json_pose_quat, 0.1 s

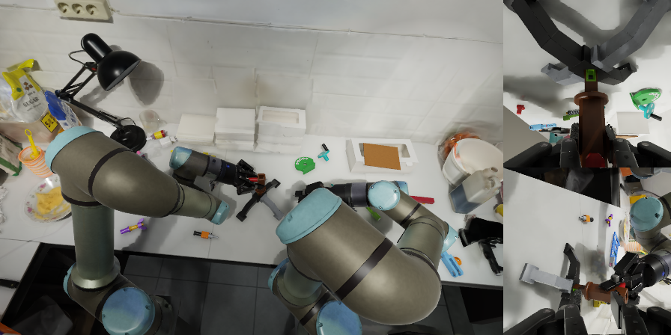R 391 -190 170, 15 88 -44, 8 44 90, 34. L 458 -52 136, 8 -86 -50, 100 9 0, 29. Camera -96 -38 1053, 56 2 -83, 6 -100 2
{"right": {"position": [0.391, -0.190, 0.170], "rotation": [0.043, 0.071, 0.846, 0.526], "gripper": 0.034}, "left": {"position": [0.458, -0.052, 0.136], "rotation": [0.368, 0.585, 0.639, -0.337], "gripper": 0.029}}

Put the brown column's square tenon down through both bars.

{"right": {"rotation": [0.044, 0.071, 0.846, 0.526]}, "left": {"position": [0.458, -0.051, 0.133], "rotation": [0.367, 0.585, 0.640, -0.336], "gripper": 0.000}}
